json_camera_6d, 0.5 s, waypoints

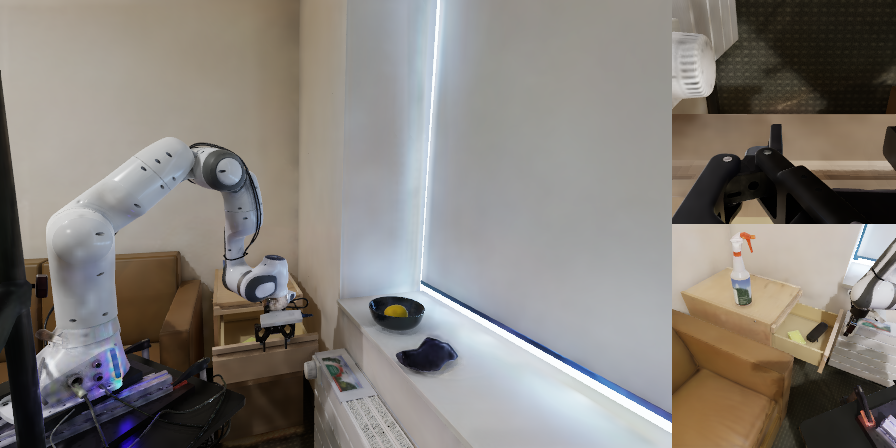R -219 446 1189, -4 97 24, -95 3 -30, 73. Camera 542, 2 -99 -14
{"arm": {"position": [-0.219, 0.446, 1.189], "rotation": [0.296, 0.239, -0.925, -0.954, 0.029, -0.298], "gripper": 0.073}}

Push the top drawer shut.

{"arm": {"position": [-0.243, 0.444, 1.276], "rotation": [0.310, 0.294, -0.904, -0.948, 0.026, -0.316], "gripper": 0.073}}
